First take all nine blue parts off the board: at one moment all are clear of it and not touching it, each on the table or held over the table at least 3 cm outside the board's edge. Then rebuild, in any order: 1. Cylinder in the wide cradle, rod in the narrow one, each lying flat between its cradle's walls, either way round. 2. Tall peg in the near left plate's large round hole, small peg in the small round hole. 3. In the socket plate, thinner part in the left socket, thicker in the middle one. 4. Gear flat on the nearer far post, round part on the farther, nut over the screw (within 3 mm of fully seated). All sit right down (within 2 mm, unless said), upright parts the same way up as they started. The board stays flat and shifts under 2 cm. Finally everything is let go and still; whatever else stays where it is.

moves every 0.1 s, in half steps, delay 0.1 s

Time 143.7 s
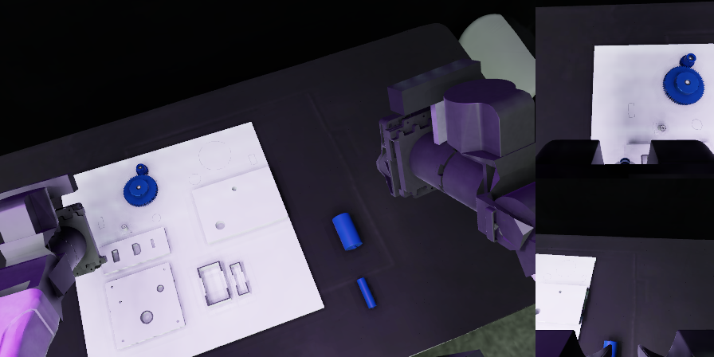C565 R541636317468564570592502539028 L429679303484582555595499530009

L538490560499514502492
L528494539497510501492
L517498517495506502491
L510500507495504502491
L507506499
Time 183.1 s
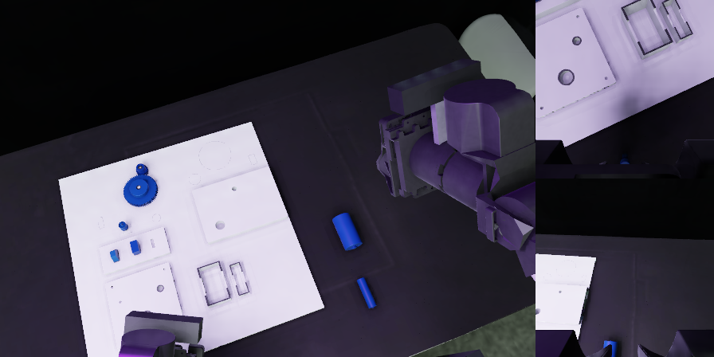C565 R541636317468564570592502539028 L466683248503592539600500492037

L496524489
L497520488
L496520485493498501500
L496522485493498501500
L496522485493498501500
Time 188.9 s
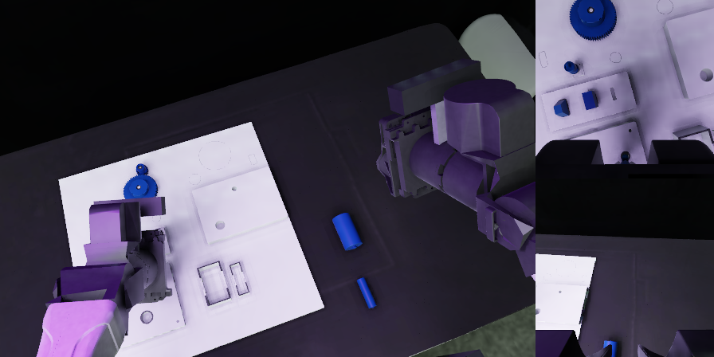C565 R541636317468564570592502539028 L455682286497592538600500508009

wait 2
L500504500498500499491
L502510501496500500491
L503516499
L503520499494500499491
L503516499
L504512500
L503508499
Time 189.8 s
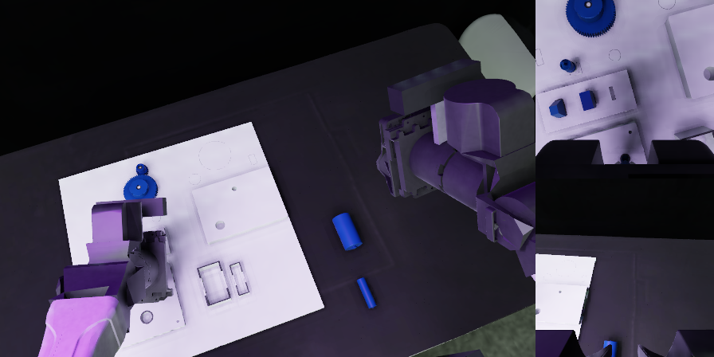C565 R541636317468564570592502539028 L455684286498593537600499508009

L503506499
L503504499
L503504499
L503504499
hold
hold
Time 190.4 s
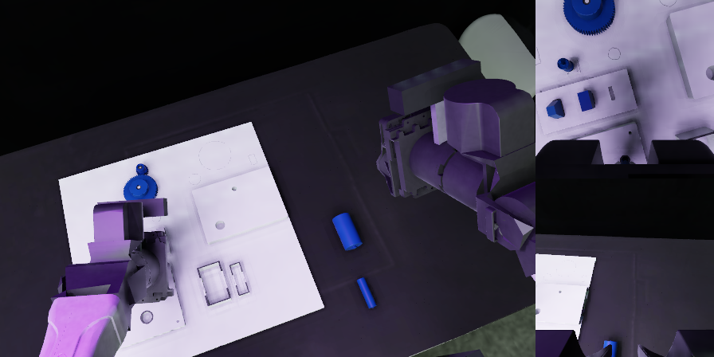C565 R541636317468564570592502539028 L455685286498593536600499508009

hold
L501498498498500499514
L501498498498500499514
L501498498498500499514
L501496503
L499494506
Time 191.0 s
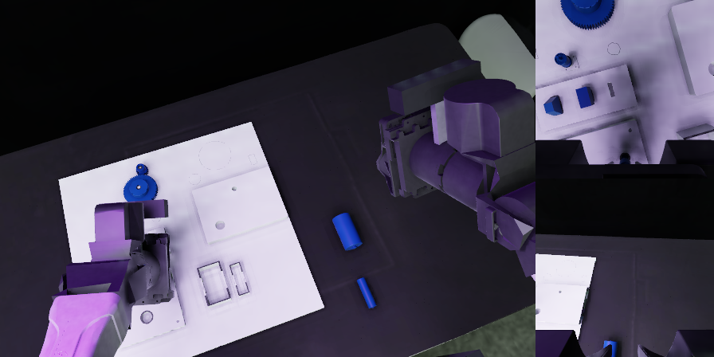C565 R541636317468564570592502539028 L455686285498594534600499508023

L498494508
L499496506
L499464506506500501500
L499434506508498502500
L499414493511498501500
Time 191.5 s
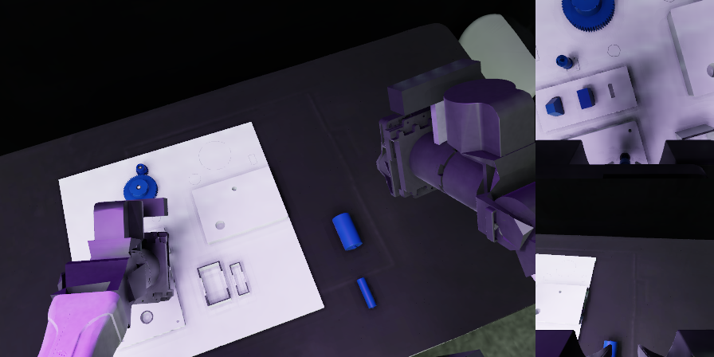C565 R541636317468564570592502539028 L455684286498594534600499508023

L498404475513498501500
L496416423511494501500
L494436385506492501500
L490472345500488500500
L487496329496486500500
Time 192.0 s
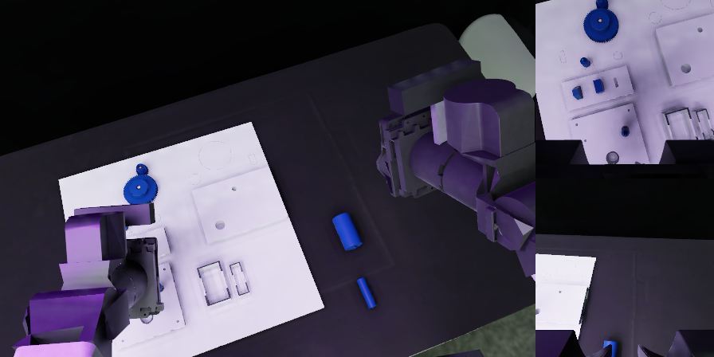C565 R541636317468564570592502539028 L455669277497590543600499509023

L485512332494484499519
L486514339496484500519
L488518369494486499509
L492526388489490499500
L495534421487494499500
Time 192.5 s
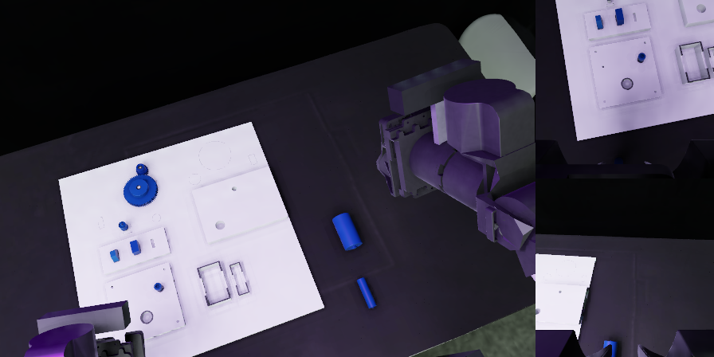C565 R541636317468564570592502539028 L452669248494591542599499517041

L497538439487496499500
L499536460491498500500
L501530474
L499522482
L498514490
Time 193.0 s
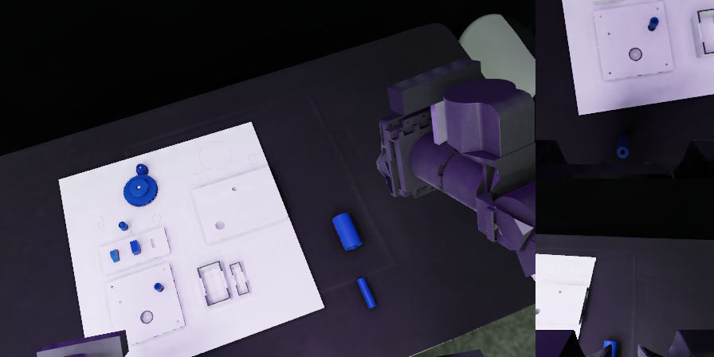C565 R541636317468564570592502539028 L452674239494593536598499520041

L497508497
L497506497
L497506497
L497506497
L498504499
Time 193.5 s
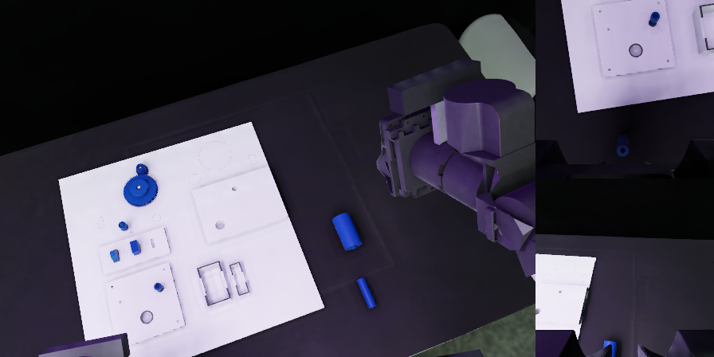C565 R541636317468564570592502539028 L452675238494593535598499520041

hold
hold
hold
hold
hold
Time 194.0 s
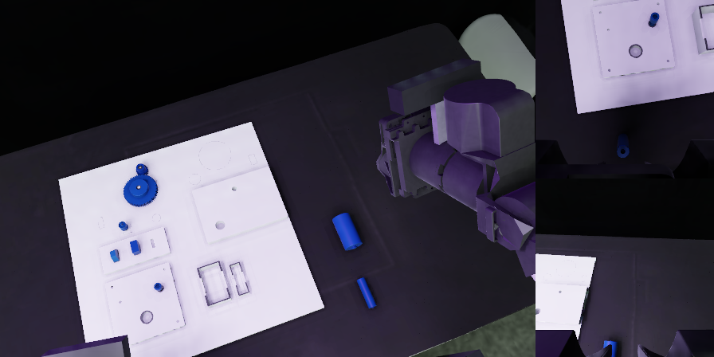C565 R541636317468564570592502539028 L452675238494593537598499519041

L497502503
L495504506
L496512509
L495520511
L497536507
L497542505
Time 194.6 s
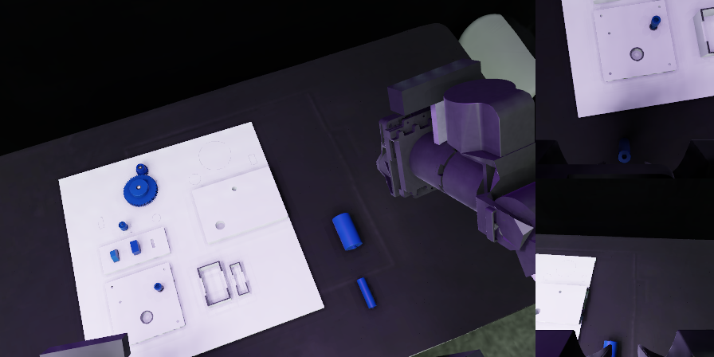C565 R541636317468564570592502539028 L451676240493592537598500519041

L497540505
L498534510
L497526512
L498522510
L498520508
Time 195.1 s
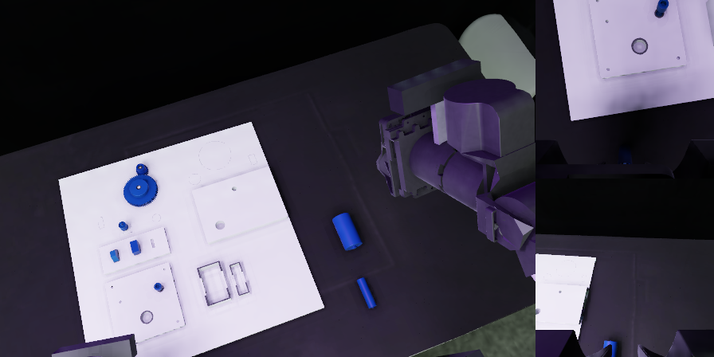C565 R541636317468564570592502539028 L451683240493593536598500519041

L497522505
L497522505
L498518504
L498512504
L498506504
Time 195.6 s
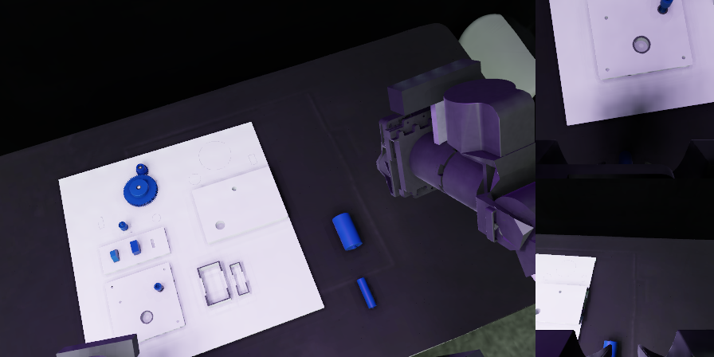C565 R541636317468564570592502539028 L451687240493593537598500519041

L499506502
L500506500
L501506498
L501504498
hold
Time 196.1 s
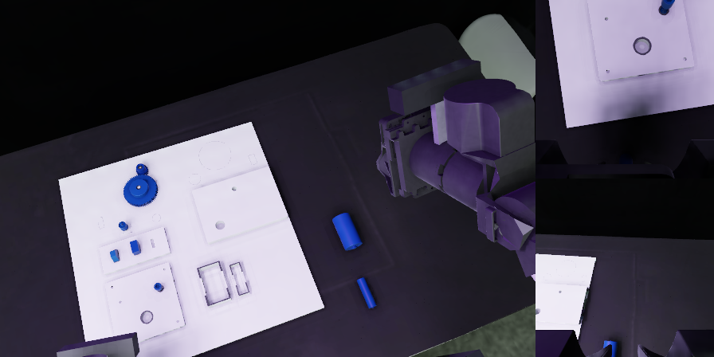C565 R541636317468564570592502539028 L451687241493593537598500519041

hold
hold
hold
L502500501501498498460
L502500501501498498460
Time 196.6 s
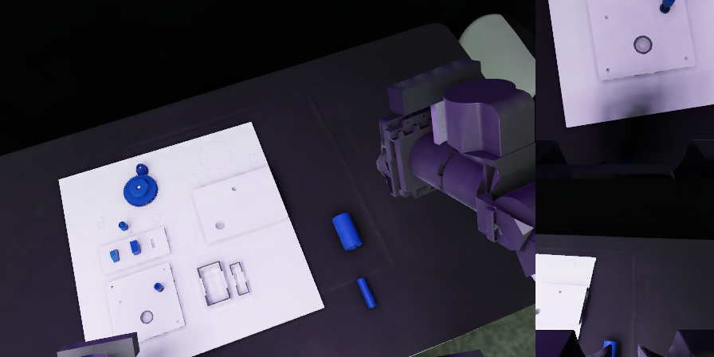C565 R541636317468564570592502539028 L451687241493593537598500519034

L502500501501498498472
L502500501501500498488
L502500501500500500488
L502500501500500500488
L502476501
L502452501
L501436516
L501426531
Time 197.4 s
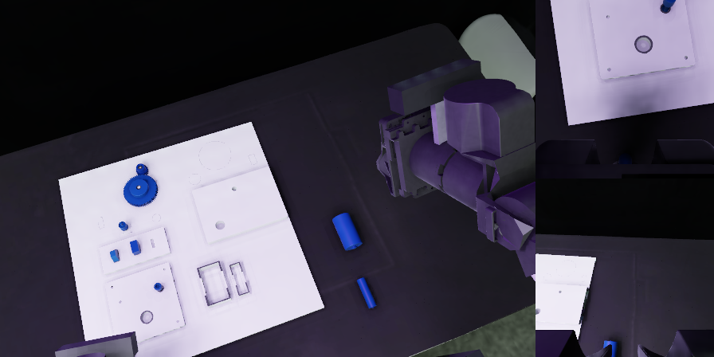C565 R541636317468564570592502539028 L451685241493593536598500520013

L501436569504502500490
L502452596501504498490
L504472621500506500490
L504480634504508500490
L503490623506506501490
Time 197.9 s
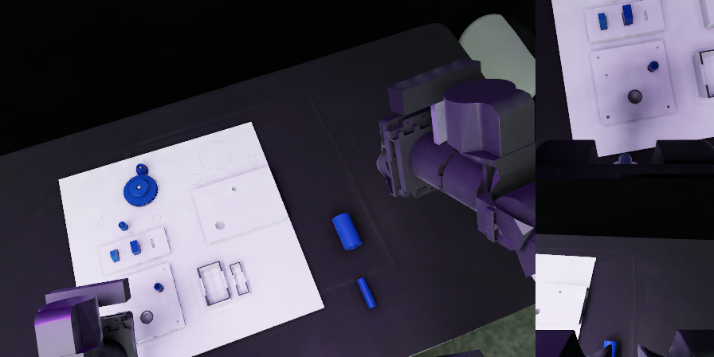C565 R541636317468564570592502539028 L450676258494593537598500518013

L501498608511504501490
L501506573509504500490
L504512548508502502490
L505514531506502501490
L504516524506502501490
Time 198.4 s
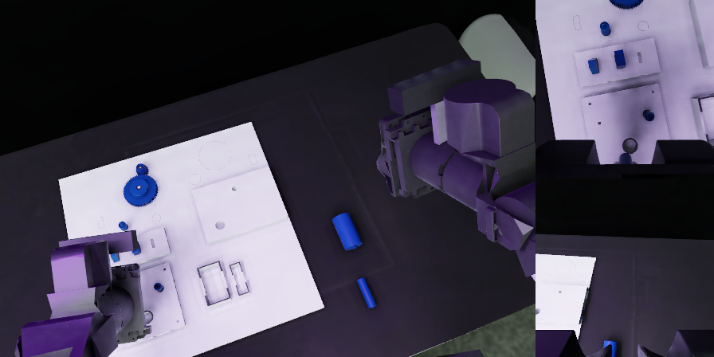C565 R541636317468564570592502539028 L449679273494592539599500516013

L505510518
L507508510
L507506503
L506506501
L507506499
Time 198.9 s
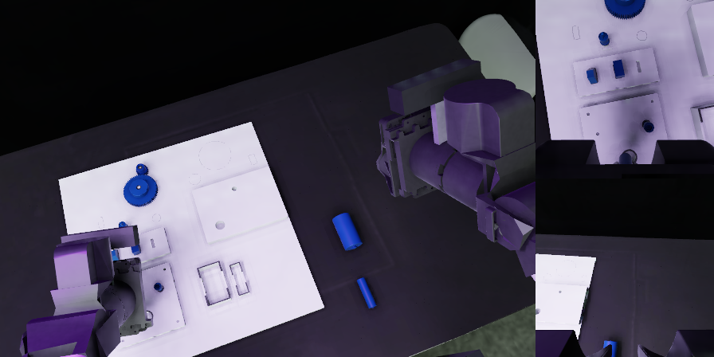C565 R541636317468564570592502539028 L449680276494591541599500516013

L507506499
L505506498
L503506499
hold
hold
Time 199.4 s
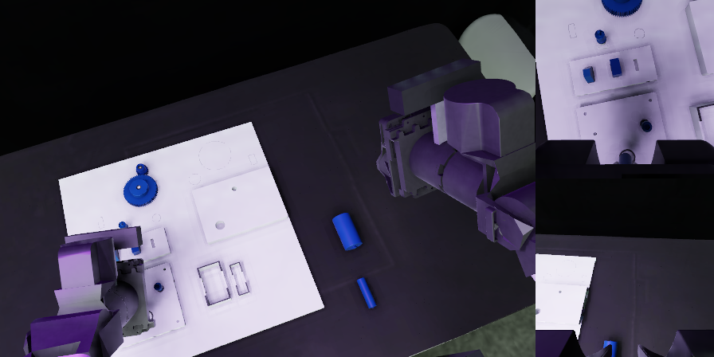C565 R541636317468564570592502539028 L449681275494591541599500515013

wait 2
L503504499
L504510495496500500490
L505516494494502499490
L504514495
L502508496
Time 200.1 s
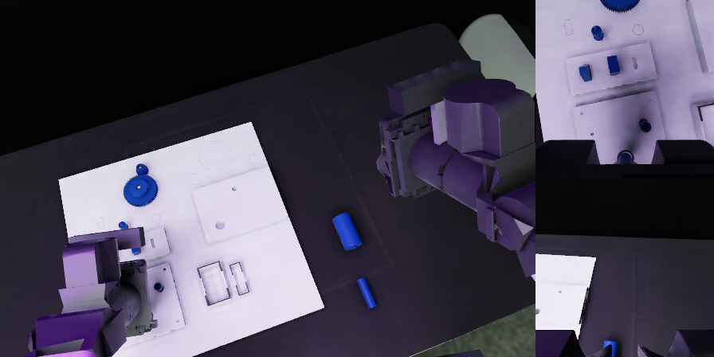C565 R541636317468564570592502539028 L450682275495592539599499515013

hold
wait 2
L501506498497500501490
L501512498496500500490
L502516496494500499490
L501518498492500498490
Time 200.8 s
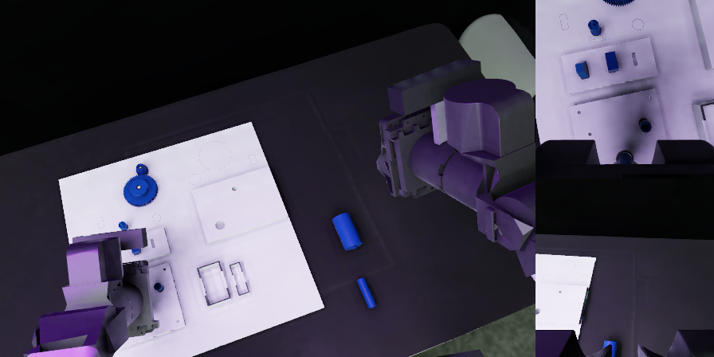C565 R541636317468564570592502539028 L450684275495593538599499514013

L501510498
L501504498
L501500498
hold
L499500497498500499515
L499500497498500499515
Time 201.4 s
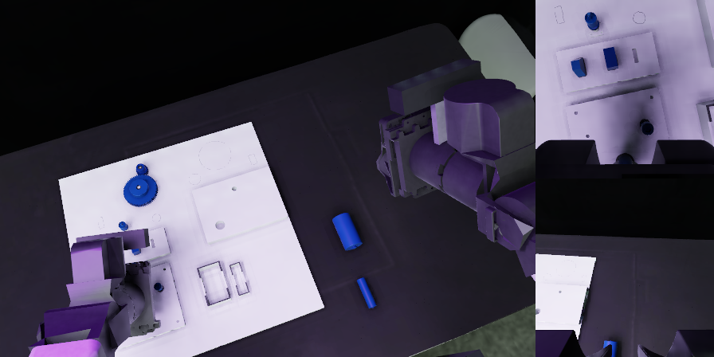C565 R541636317468564570592502539028 L450686275495593536599500514013

L499500497498500499514
hold
L499494502
L498494504
L497494505
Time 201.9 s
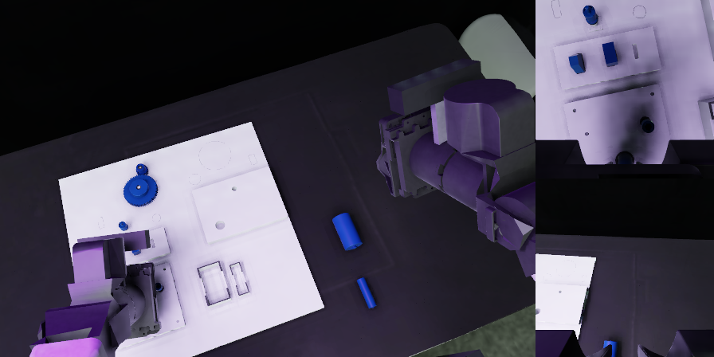C565 R541636317468564570592502539028 L450687274496594534599500514025

L497494505
R501496470496500498512 L499462506505500503500
R504492440495502497512 L499430506508500502500
R503506404483502494506 L497390505512498503500
R505524381474504490500 L497360501518496504500
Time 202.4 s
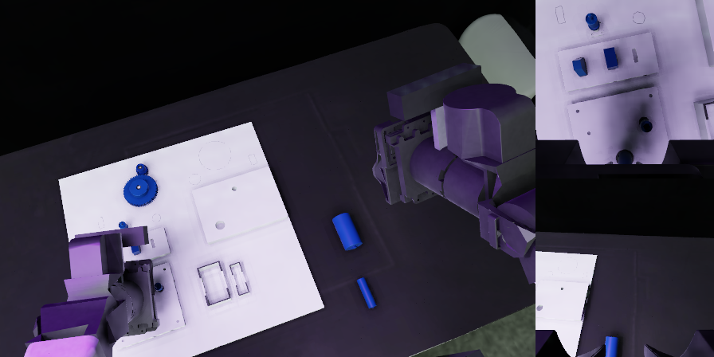C565 R540635314468565569592502540041 L450682275495594535599500514025

R510566370458508485500 L493350492526488505500
R516600366447510477500 L487356481530482507500
R520624375441514475500 L474376470529476509500
R523628389444514474500 L462388472530472512500
R521636413447514476500 L446406475530470512500
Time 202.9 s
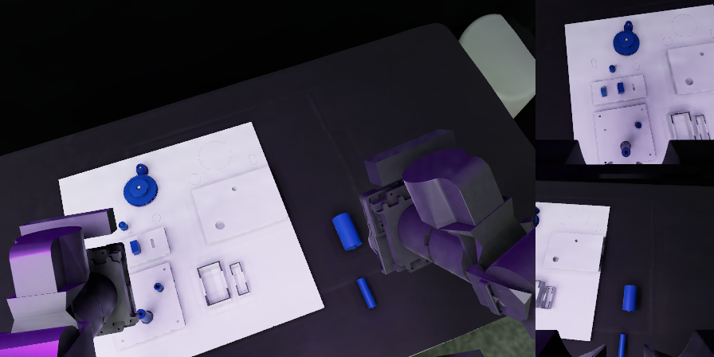C565 R539647291474581552592504540040 L449655276490584553598499520025

R517642431448514478500 L428414475530468512500
R511638452456512482500 L412434477528470511500
R502628468464508488500 L408448479528474511500
R491596487479506497500 L420466487524482511500
R484574501488504503500 L435482492518490508500
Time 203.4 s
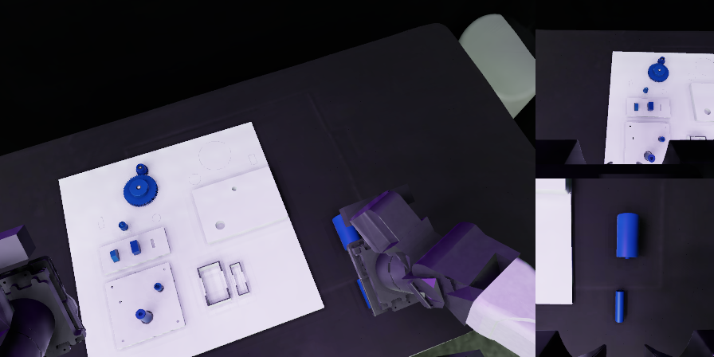C565 R544674278493597524594499533040 L435641271475574563592499539025

R483550508496504505500 L456496495512498508500
R482540509499502506500 L466500497509502504500
R488526508500502504500 L483498499509504504500
R491516505 L493496501507504503500
R492510503 L499496502506504505500
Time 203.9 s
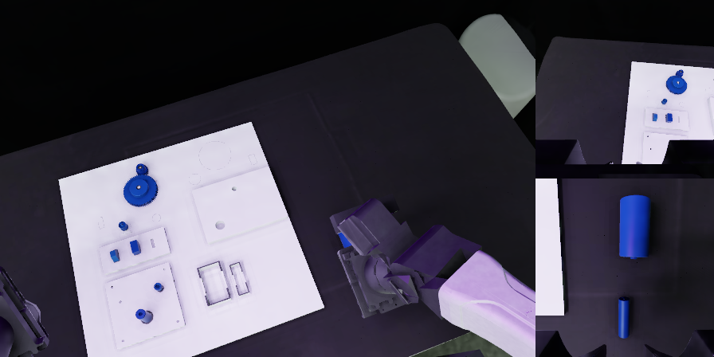C565 R542682278493598520594500533040 L426640270470570564590499543025

R496508500 L500496500505504504500
R496508498 L500496500505504504500
R497508497 L500498500505504504500
R499508497 L500498500505502504500
R499504497
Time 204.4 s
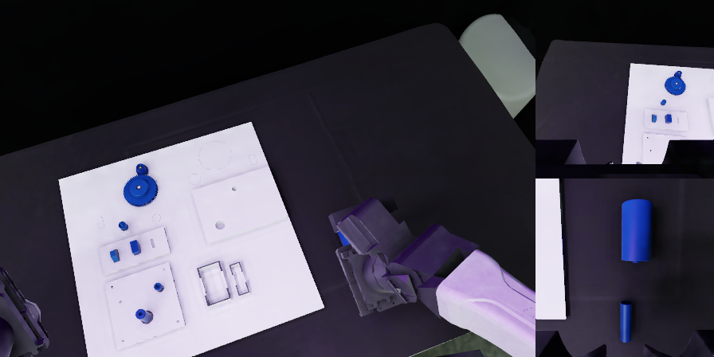C565 R541683278492598521595501532040 L426640270470569566591499542025

hold
hold
hold
hold
hold
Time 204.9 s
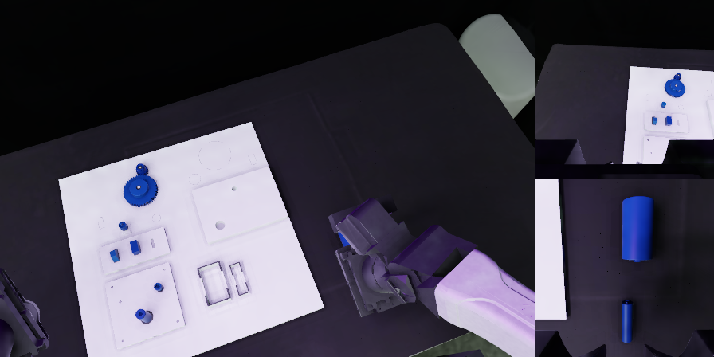C565 R541683278492598520595501532040 L426639270470568567591499542025

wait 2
R497502516
R493502530
R492500532
R488492532505498504500
R487488527508496506500
R488492521506496505500
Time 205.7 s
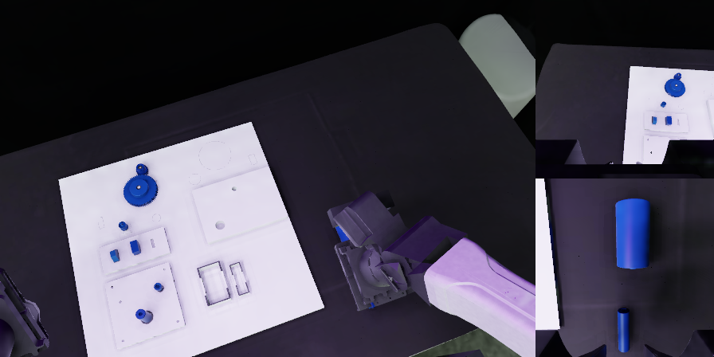C565 R541685280494598518595501530040 L426639270470568567591499542025

R492494518505496504500
R491502515
R493508515
R495512511
R496516509
